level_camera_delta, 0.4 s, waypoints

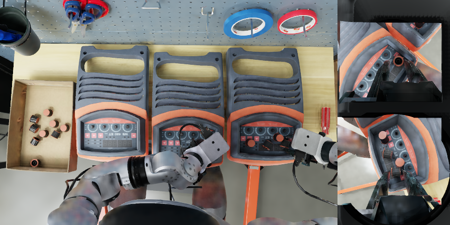R 301 763 -6, -52 84 16, 33 3 94, 30. L 84 762 -16, 40 87 30, 59 1 -81, 32. Camera 855, -2 99 10, 100 2 0

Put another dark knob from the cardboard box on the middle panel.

R510487503501502497501 L507484495501503498499
